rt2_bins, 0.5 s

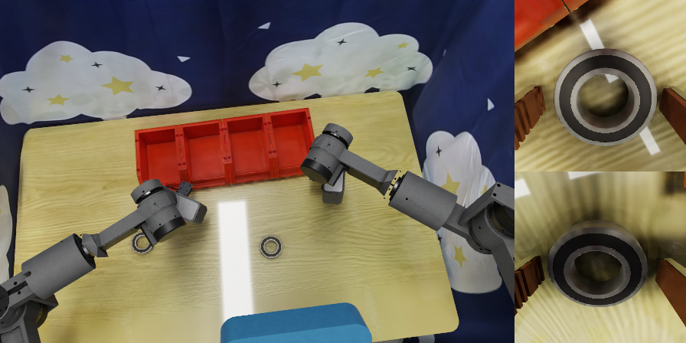R 451 -194 18, -3 -13 -99, 97 -24 0, 68. L 437 180 18, 14 -9 -99, -51 -86 0, 68. Camera 145 35 1051, 33 -4 -94, -12 -99 0

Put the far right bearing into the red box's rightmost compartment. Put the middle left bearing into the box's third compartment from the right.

0 128 128 127 128 128 128 108 128 128 127 128 128 130 108
